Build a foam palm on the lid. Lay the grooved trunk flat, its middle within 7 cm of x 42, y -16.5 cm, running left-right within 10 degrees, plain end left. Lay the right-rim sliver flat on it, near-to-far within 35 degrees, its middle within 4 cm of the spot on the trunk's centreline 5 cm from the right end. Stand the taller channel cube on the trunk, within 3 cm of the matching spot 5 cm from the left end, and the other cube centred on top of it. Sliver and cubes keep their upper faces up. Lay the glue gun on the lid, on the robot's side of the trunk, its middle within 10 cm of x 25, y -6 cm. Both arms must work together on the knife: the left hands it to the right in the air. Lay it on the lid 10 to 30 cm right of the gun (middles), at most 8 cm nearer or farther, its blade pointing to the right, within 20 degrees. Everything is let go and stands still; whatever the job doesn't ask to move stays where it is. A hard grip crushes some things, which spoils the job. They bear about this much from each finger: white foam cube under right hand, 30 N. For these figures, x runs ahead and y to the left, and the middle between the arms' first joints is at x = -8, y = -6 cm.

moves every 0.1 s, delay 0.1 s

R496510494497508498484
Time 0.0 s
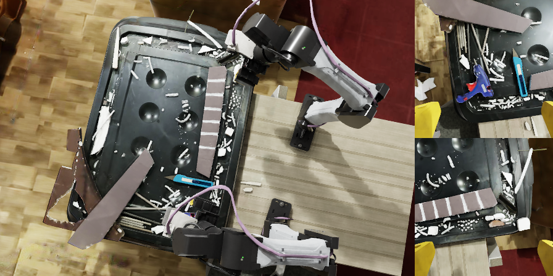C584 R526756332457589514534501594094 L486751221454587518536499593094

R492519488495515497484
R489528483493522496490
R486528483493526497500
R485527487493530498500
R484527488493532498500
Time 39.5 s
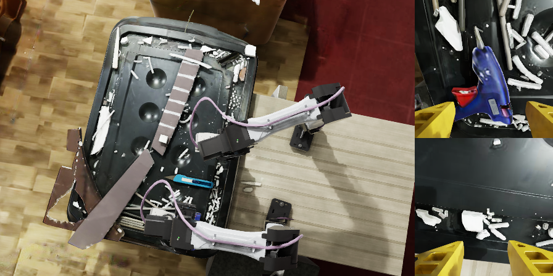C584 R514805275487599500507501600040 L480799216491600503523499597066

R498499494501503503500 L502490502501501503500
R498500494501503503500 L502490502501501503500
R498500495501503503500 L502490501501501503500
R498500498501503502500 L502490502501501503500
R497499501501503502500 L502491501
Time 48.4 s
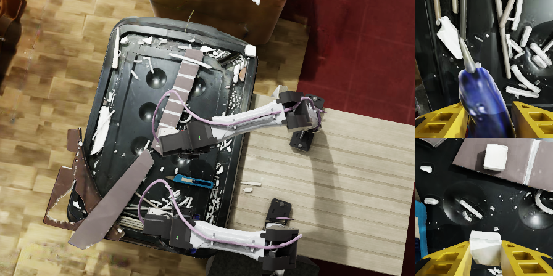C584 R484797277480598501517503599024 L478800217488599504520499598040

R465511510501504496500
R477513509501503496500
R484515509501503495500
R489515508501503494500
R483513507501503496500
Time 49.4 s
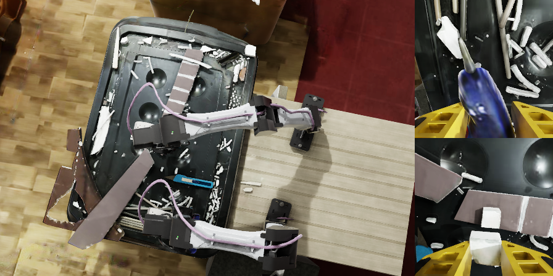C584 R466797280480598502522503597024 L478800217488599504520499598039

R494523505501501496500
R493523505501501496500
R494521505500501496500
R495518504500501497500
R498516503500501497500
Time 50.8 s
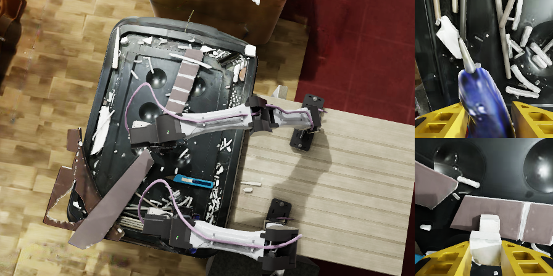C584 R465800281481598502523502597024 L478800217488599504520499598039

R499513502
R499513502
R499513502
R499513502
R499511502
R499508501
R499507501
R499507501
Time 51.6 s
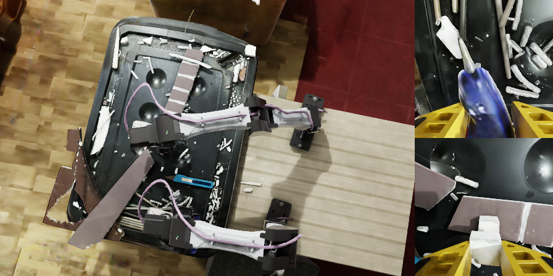C584 R465802282482598502523502597024 L478800217488599504520499598039

R499507501
R499507501
R499507501
R499507501
R499507501
R499507501
R499506501
R499504501
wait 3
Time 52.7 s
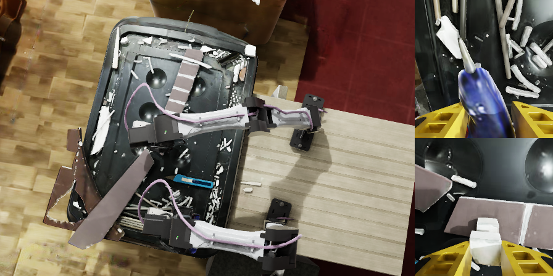C584 R465804282484599502524501597024 L478800217488599504520499598039

R499502500
R500505501
R500508502
R501508502
R499504501
R499500500
R499497500
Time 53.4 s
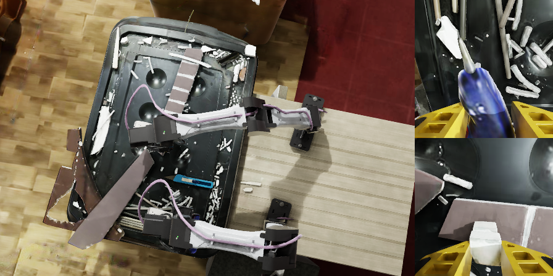C584 R465808283486599503524501597024 L478800217488599504520499598039

R500496500
R500496500
R500496500
R500496500
R500496500
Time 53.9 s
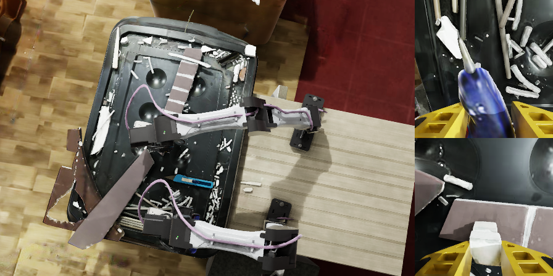C584 R465808283485599503524501597024 L478800217488599504520499598039

R500496500
R500496500
R500496500
R500496500
R500496500
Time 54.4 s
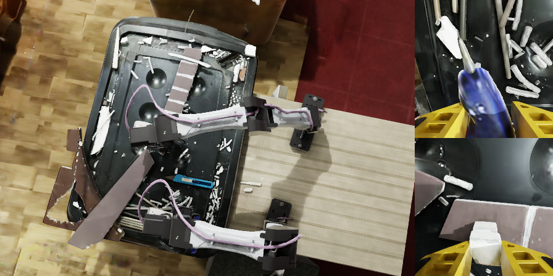C584 R465808283484599502524501597024 L478800217488599504520499598039

R500496500
R500496500
R500496500
R500496500
R500496500
R501496500
R500496500
R500496500
R500496500
R501496500
R501496500
R501496500
R501496500
R501496500
R501497500501500500524
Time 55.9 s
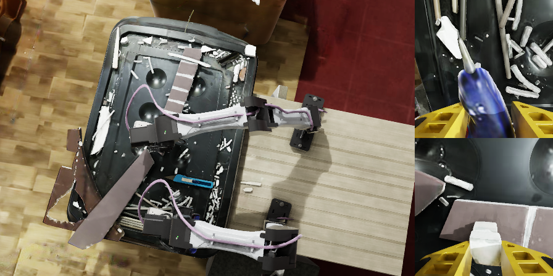C584 R465808283484599502524502597024 L478800217488599504520499598039

R501497500501500500524
R501497500501500500515
R501496500
R501496500
R501496500
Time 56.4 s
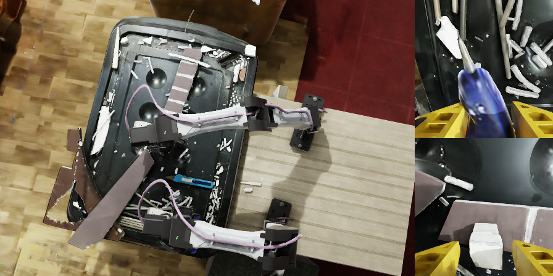C584 R465808283484599502524502597047 L478800217488599504520499598039

R501486500
R501476500
R507465504500503501500 L504500512500501500500
R516465508500507499500 L507500525500502500500
R521480509500507495500 L507500524
R524482516499512495500 L509500528500501500500
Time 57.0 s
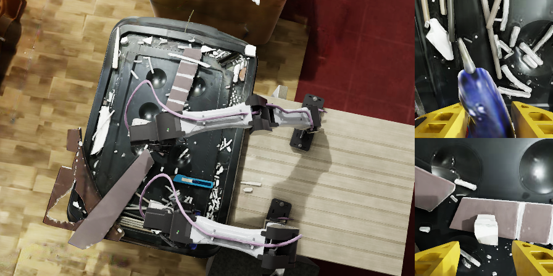C584 R465800283482598502526503597047 L478800222488599504524499597039

R525482522499515497500 L511500530
R527483526498517497500 L512500534500499500500
R528486528498518497500 L514500539500500500500
R525489528498519498500 L513500537500499500500
R525493526498519498500 L511500536500498500500
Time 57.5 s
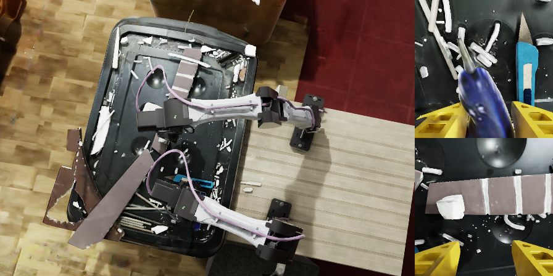C584 R475795292488599504542502591047 L483800237489599505529498596039

R523494525497519499500 L510500537500498500500
R522493525497519500500 L510500538499498500500
R521492525497518500500 L510501537499498500500
R521492525498518500500 L511501537499498500500
R521493525498518499500 L511501536499498500500
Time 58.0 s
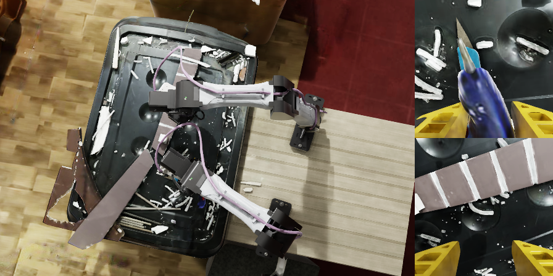C584 R485794303492600504562502579047 L488800255488599506533498594039

R522494524497518499500 L511501535498499500500
R523494524497518498500 L511501536
R525494525497519498500 L511501535498499499500
R524494524498518498500 L511502534
R528494526497519497500 L512504533498499499500
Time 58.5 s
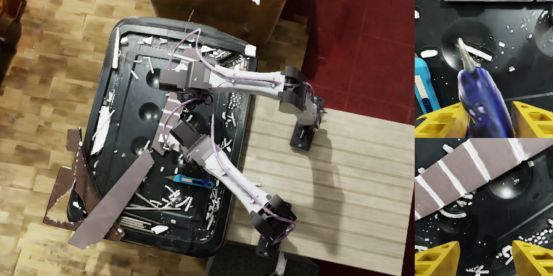C584 R493793314495600503578502563047 L492800273488599507537498593039

R530494528497520497500 L512506533
R526495523497517497500 L510507526497499500500
R528495523497518496500 L507515517
R528495522497518496500 L504521508497499500500
R527496520497516495500 L501522504
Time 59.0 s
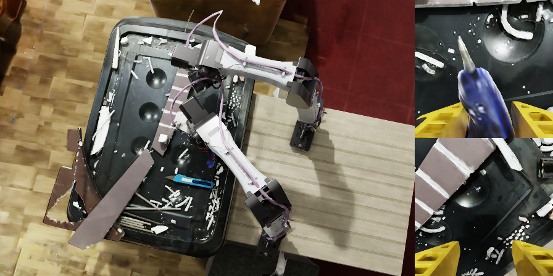C584 R501791326496600502590503543047 L496803286489599507540498592039

R523495512495519496508 L500526501
R518495504494520497508 L501528497
R513495497494517497505 L501524495
R513495495493519498500 L500517495
R514495496492523498500 L500510496
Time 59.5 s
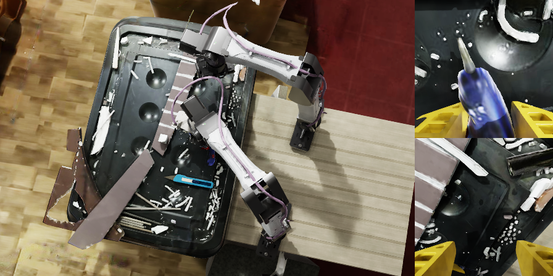C584 R507791332498600497597502523055 L497810288489599506539498592039

R516494498492527498500 L500507495
R517493498491528497500 L501507494
R513494496493521497500 L502508493
R512495495493520497500 L502508493
R513495495492521497500 L502508493
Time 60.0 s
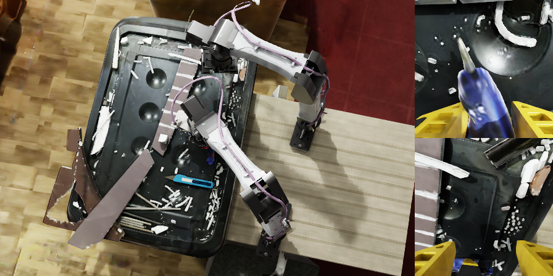C584 R509789333496600491600503495055 L496810289488599508539498592039

R513496496493518497500 L502508493497499499500
R514495497493520497500 L502508492497499499500
R513495496492522497500 L502508492497499499500
R512495495493519497500 L503508492497499499500
R510496495495513497500 L503508492497499499500
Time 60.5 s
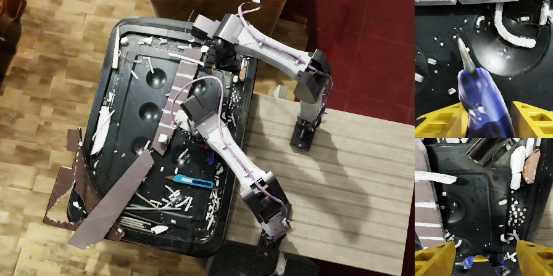C584 R511789334493599486596502472055 L496810289488599508539498592039

R508497494496507497500 L503507492497499499500
R507498494497504497500 L502507493497499499500
R507498495497503497500 L502506493497499499500
R507498495497502497500 L502506493497499499500
R507498495498502497500 L502507493497499499500
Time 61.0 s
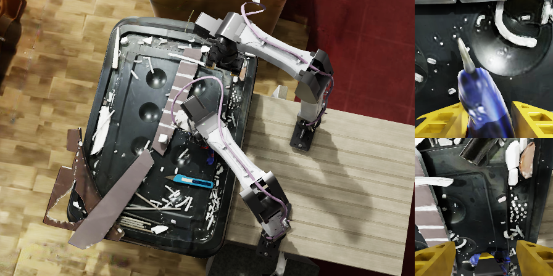C584 R512788334492598484594502465055 L496811289488599508539498592039

R507498495498502497500 L502506493497499499500
R507498495498502497500 L502506493497499499500
R507498495498501497500 L502506493497499499500
R507498495498501497500 L502507493497499499500
R507498495498501497500 L502506493497499499500
R507498496498501497500 L502506493497499499500
R507498495498501497500 L502506493497499499500
R507498495498501497500 L502507493497499499500
R507498495498501497500 L502506493497499499500
R507498495498501497500 L502506494
R507498495498501497500 L501505495
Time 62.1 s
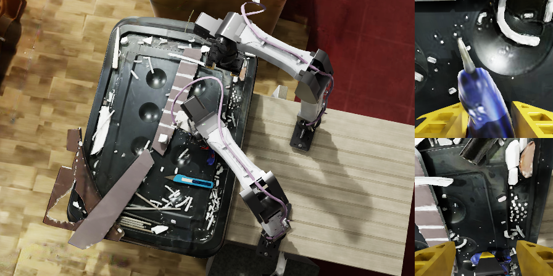C584 R512788334492598484594502465055 L496811288488599507539498592039

R507498496498501498500 L501504495
R505498497 L502505495
R503499498 L502504495
L501504495
L501504495
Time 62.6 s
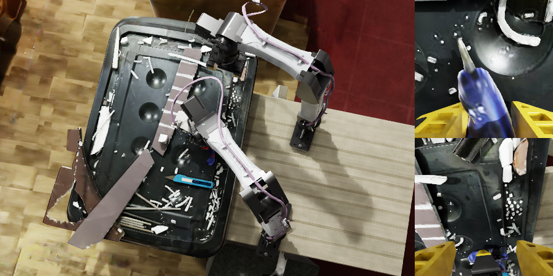C584 R513788333494598483594500465055 L496811288488599507539498592039

L502504495
L501504495
L501504495
L501506495
L502508495
L502508495498500500524
L501507495498500500524
L500505497499500500515
L500504497
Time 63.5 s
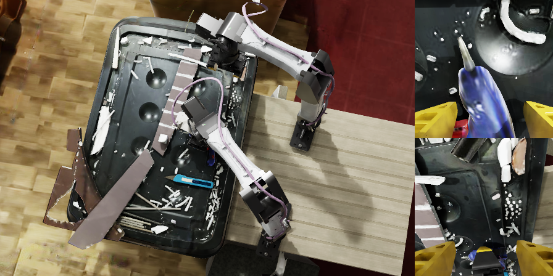C584 R514788332494598482593499464055 L497812287488599506539499592062

L500504497
L501504497
L501492496
L501480496
L502463489500498504495
L503449483502495509495
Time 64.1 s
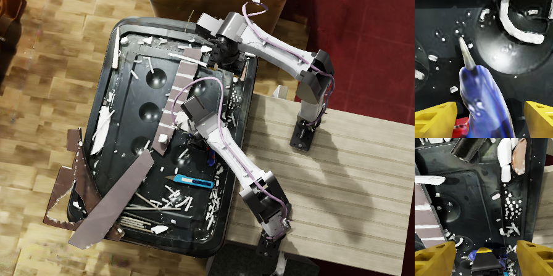C584 R514788332494598482593499464055 L496811287488599506539499592062

L507457468503494512491
L510469458504493514491
L511488450503493513491
L504497468502495510493
L499498473504495511500
